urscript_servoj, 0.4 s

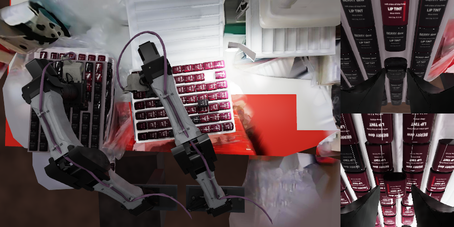R joints 25 141 126 -74 -8 -72, 430 60 131, -5 14 -99, 99 13 -3, 46. L joints 33 134 119 -71 2 36, 364 386 152, 8 1 -100, -5 -100 -1, 30. Camera 295 -2 939, 4 6 -100, 0 -100 -6
servoj([0.4385, 2.4523, 2.1967, -1.2950, -0.1478, -1.2624]) # right
rq_move(121) # right
servoj([0.5808, 2.3423, 2.0790, -1.2381, 0.0380, 0.6268]) # left
rq_move(167) # left

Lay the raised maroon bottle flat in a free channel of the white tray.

servoj([0.4364, 2.4440, 2.1800, -1.2856, -0.1531, -1.2644]) # right
rq_move(136) # right
servoj([0.5808, 2.3423, 2.0790, -1.2401, 0.0380, 0.6269]) # left
rq_move(177) # left
